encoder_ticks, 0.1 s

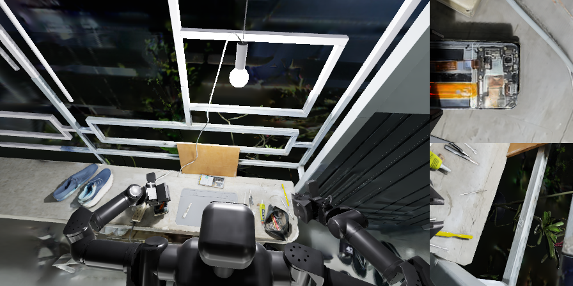R joints -59 -111 83 -133 -87 22 -4, 369 -382 207, 66 24 -71, 34 -94 0, 17. L joints 146 96 120 -111 137 34 56, 345 384 62, 16 5 -99, 32 -95 0, 76. Camera -73 19 1199, 62 4 -79, 6 -100 0
1375,783,2998,535,1063,2295,2008,17,3708,3142,3408,780,3603,2429,2691,76

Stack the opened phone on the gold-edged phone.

1375,783,2998,535,1063,2295,2008,17,3708,3140,3408,778,3601,2426,2688,61
